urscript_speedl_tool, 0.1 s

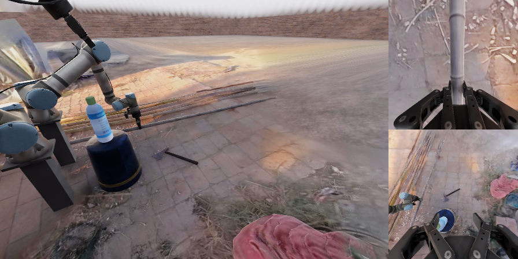R -400 58 720, 40 88 26, 53 1 -85, 88. L -496 763 1280, 6 100 2, -33 0 94, 27. Camera 848, 0 52 85, 100 0 0

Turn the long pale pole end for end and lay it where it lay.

speedl(in_tool([0.000, 0.000, 0.000, 0.00, 0.00, 0.00]), a=5) # right
rq_move(0) # right
speedl(in_tool([-0.054, 0.003, 0.001, 0.00, 0.00, 0.00]), a=5) # left
rq_move(254) # left
